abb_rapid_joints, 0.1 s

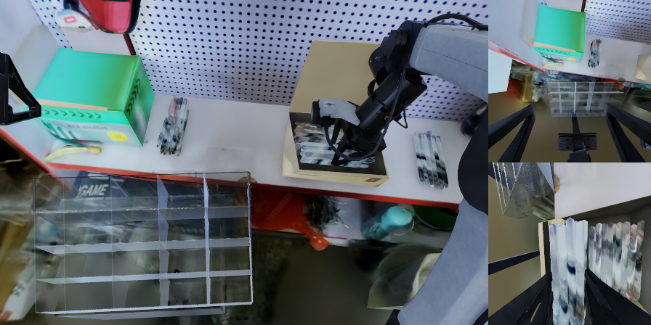R joints -7 119 92 -74 -21 -89, 356 -215 78, -12 37 -92, 97 -14 -19, 42. L joints 13 78 98 -83 6 10, 279 275 312, 45 0 -89, 1 -100 1, 98. Camera 56 -3 550, 51 -4 -86, -5 -100 2
T_ROB_R: MoveAbsJ [-7.2,119.0,92.3,-73.8,-20.8,-89.2], vmax, fine, tool0;
T_ROB_R: g_MoveTo 41.9;
T_ROB_L: MoveAbsJ [12.6,78.0,97.6,-83.4,6.0,10.4], vmax, fine, tool0;
T_ROB_L: g_MoveTo 98.2;

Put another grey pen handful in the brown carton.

T_ROB_R: MoveAbsJ [-7.2,121.1,89.2,-66.6,-20.0,-90.0], vmax, fine, tool0;
T_ROB_R: g_MoveTo 36.9;
